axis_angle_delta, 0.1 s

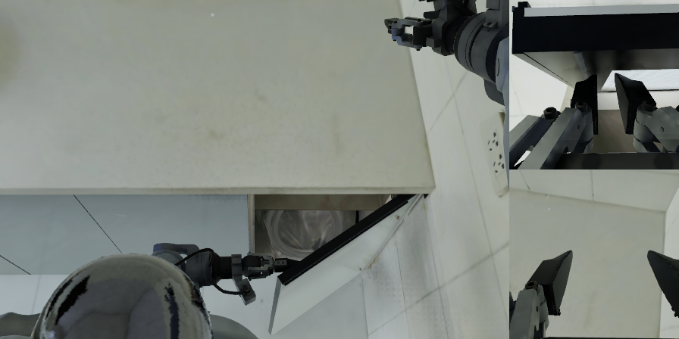R 538 -332 775, 78 23 -58, 26 -96 -2, 66. L 275 -189 308, 7 -100 -2, 0 2 -100, 17. Camera -17 -101 1327, 46 1 -89, 2 -100 0

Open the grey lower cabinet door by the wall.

right position: 0.0 0.0 0.0; rotation: -0.90 0.28 -0.32 0.1; gripper: 6.5
left position: -2.0 -2.5 -0.4; rotation: 0.19 0.00 -0.98 3.1; gripper: 1.8
